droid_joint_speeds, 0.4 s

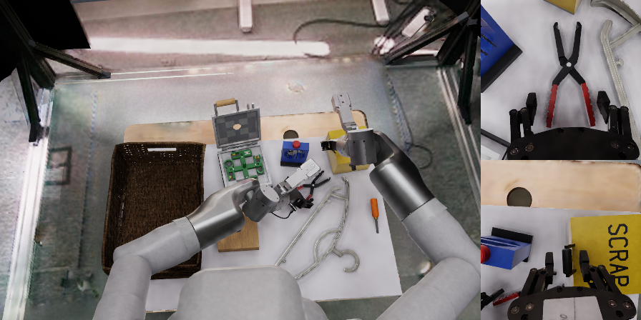R joints 45 49 -52 -86 95 52 -39, 548 -286 121, 50 4 -87, 8 -100 0, 31. L joints -46 2 81 -68 -57 40 12, 437 -190 33, 37 -53 -77, -82 -57 0, 70. Camera 14 -5 1238, 41 -1 -91, -7 -100 -2

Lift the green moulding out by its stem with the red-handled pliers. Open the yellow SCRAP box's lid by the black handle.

[0.07, 0.02, -0.18, 0.04, 0.01, -0.12, 0.07, 0.55, 0.02, -0.02, 0.03, 0.07, 0.02, -0.05, -0.02, 0.00]
